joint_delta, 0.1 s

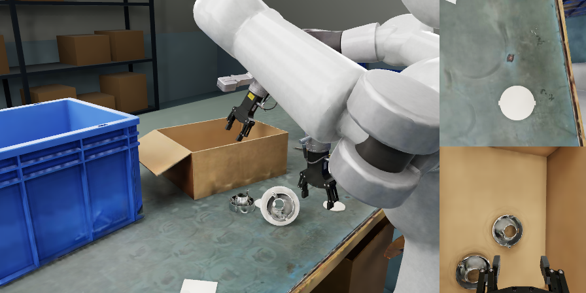R joints 106 19 -128 -43 57 12 54, 658 -133 125, 35 32 -88, 94 -11 33, 55. L joints -116 -4 120 -92 -102 53 -13, 313 -99 43, 1 -12 -99, -100 2 -1, 69. Camera -195 628 479, 73 -60 -33, -63 -77 0

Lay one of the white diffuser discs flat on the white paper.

R500500500500500500500501 L530486484522497463518501
